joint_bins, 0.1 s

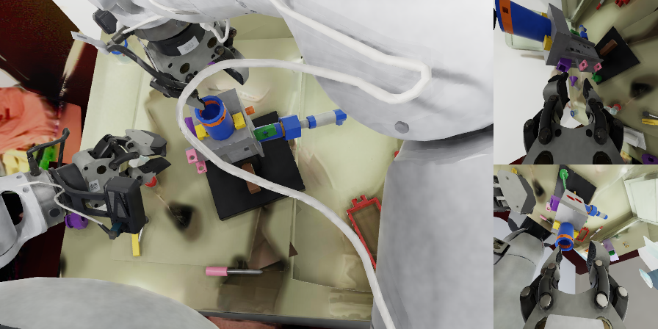R joints 46 -89 -40 -84 50 9 68, 387 -5 300, -4 -4 -100, 77 -64 -1, 47. L joints -18 -33 61 -128 85 28 -14, 342 104 188, 57 -67 -47, -60 6 -80, 24. Camera 105 -205 847, 31 25 -92, 11 -97 -23

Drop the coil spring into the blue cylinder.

129 137 125 121 124 126 120 97 128 128 128 128 128 128 128 52
